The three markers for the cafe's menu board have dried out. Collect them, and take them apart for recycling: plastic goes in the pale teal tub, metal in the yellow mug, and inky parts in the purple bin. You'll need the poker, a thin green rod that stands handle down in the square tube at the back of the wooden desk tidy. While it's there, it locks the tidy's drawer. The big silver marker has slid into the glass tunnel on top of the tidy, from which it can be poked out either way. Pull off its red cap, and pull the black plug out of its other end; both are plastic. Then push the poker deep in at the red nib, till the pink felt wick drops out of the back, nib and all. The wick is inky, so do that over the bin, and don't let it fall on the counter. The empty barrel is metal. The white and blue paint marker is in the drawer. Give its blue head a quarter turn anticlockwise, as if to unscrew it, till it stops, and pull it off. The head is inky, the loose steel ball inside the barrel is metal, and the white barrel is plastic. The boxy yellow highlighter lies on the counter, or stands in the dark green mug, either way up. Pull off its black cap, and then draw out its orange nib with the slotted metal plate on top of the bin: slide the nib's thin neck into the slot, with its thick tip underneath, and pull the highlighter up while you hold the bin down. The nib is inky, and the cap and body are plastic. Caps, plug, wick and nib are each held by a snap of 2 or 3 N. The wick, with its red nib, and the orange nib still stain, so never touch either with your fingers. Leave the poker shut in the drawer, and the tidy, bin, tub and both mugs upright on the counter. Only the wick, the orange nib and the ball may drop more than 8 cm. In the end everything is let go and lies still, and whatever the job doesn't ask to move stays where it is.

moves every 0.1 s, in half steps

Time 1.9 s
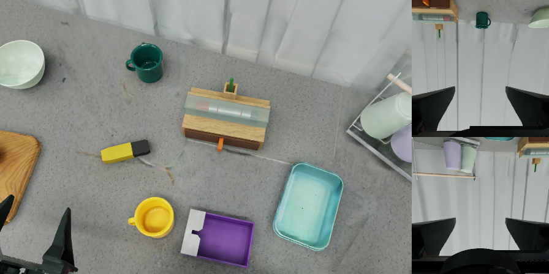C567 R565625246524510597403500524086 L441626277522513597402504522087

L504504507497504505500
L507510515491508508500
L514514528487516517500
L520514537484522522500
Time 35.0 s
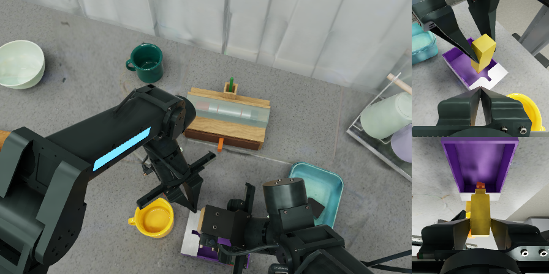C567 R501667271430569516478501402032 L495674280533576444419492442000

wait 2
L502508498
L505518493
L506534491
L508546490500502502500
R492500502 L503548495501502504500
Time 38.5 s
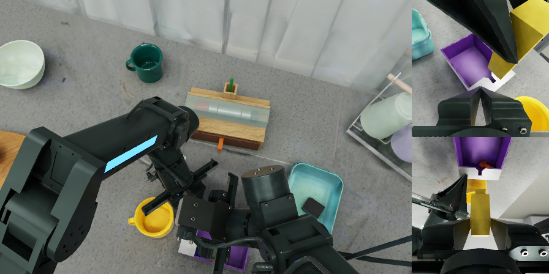C567 R493657273429569516479501402032 L496681278533575444419492442000

R502498502 L493520506507504505500
L493520504507504505500
L493520504507504505500
L493520506507504505500
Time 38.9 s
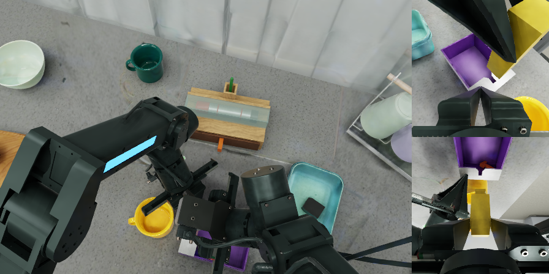C567 R493657273430569516479501402032 L496681278534575444419492441000

L493520506505504505500
L493520506505504505500
L493518504507504505500
L493518506507504505500
L493520506507504505500
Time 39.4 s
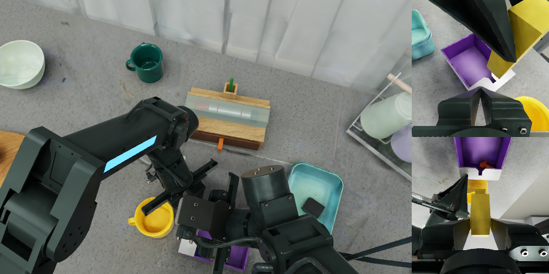C567 R493657273430569516479501402032 L496681278534575444419492441000

L493520504505504505500
L493520504505504505500
R515504503499504494490 L493502506505504503500
R530506506498506488490 L493484507502502502500
R555510509498514478490 L484462511506504501500
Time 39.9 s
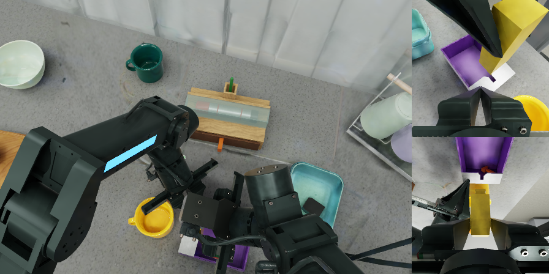C567 R496658274434573518475501403032 L496680279532577444419492442000

R571512510496518472490 L479440515508504498500
R558512506495514476490 L484442511505502497500
R562512506495512475490 L478462502513504495500
R569508506494514473490 L470478494524508495500
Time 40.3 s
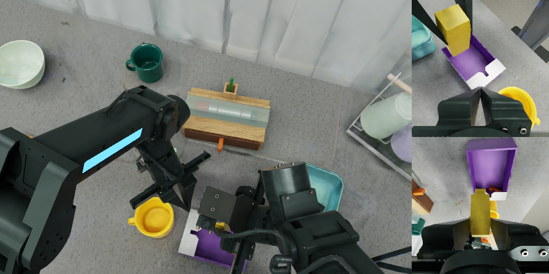C567 R508659276448583521466503406032 L491673280531580449417496444000

R563506507497514476490 L478482501524506495500
R562508506495514475490 L479486506527508494532
R569510506494516473490 L472490502531510494532
R563510507495514475490 L476488501529508494523
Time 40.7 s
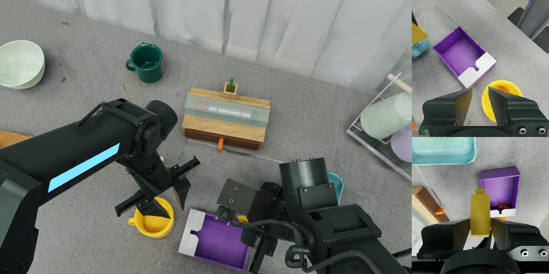C567 R521660277464590524457507410032 L485672279530587462415507448029

R565512507495514475490 L478488504531508492505
R569516508494516473490 L474490503533510493500
R564518505495514475490 L478488504527510494500
R564524503493516475490 L479488506529510494500
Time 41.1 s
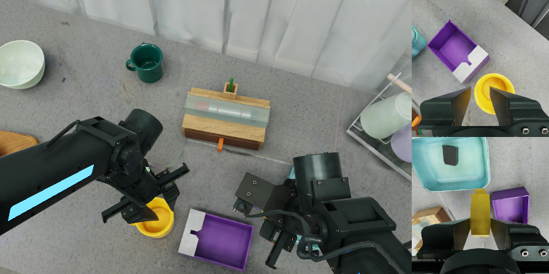C567 R532662279481595524450512414032 L480672279530592475412517455031

R569528506493518475490 L474490503533510491500
R564528505495516475490 L476488505529508492500
R560536504495514476490 L479488508531510494500
R555542507496514478490 L481488506531510494500
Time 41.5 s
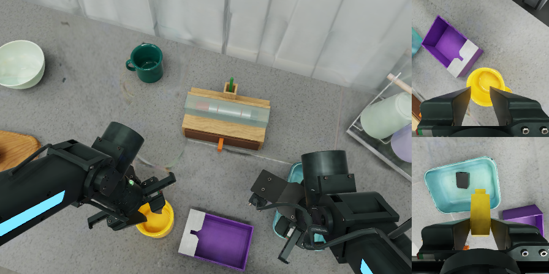C567 R544667280498598522445517418032 L475672278532594490411526462031

R553542508496514480490 L483488506527510494500
R534538505497508486490 L492488510519506494500
R517538505500504492490 L498490509513504495500
R509538502 L499490506509504496500
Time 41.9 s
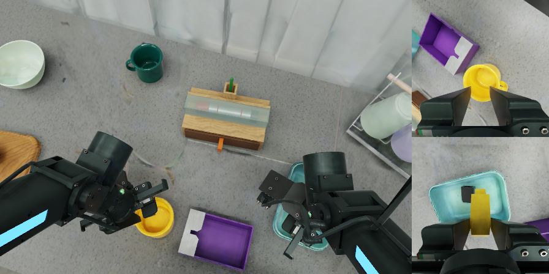C567 R549674281506598521442520421032 L472671278533594497410530468031

R508534500499502496490 L501490506507504496500
R508528498 L501490506507504496500
R505520497 L503490504507502496500
R505518497 L503490504505502495500
